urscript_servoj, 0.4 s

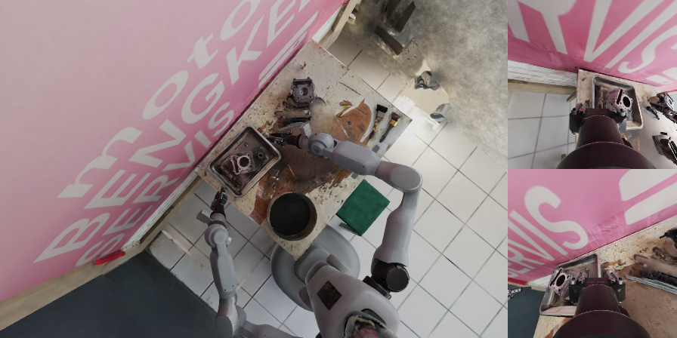R joints -145 -29 90 75 130 -16 -2, 689 -359 109, 70 30 -65, -5 -88 -47, 35. L joints -5 -65 30 -71 -125 40 -48, 693 6 115, 44 -44 -78, -5 -88 47, 34. Camera 578 -99 1499, 5 -6 -100, -75 -67 1
servoj([-2.5375, -0.5006, 1.5671, 1.3104, 2.2631, -0.2869, -0.0316]) # right
rq_move(167) # right
servoj([-0.0811, -1.1406, 0.5262, -1.2449, -2.1774, 0.6975, -0.8322]) # left
rq_move(169) # left

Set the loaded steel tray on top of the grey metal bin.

servoj([-2.5724, -0.5386, 1.5647, 1.2609, 2.2701, -0.2698, -0.0578]) # right
rq_move(171) # right
servoj([-0.0733, -1.1670, 0.5377, -1.2027, -2.1384, 0.6922, -0.7923]) # left
rq_move(172) # left
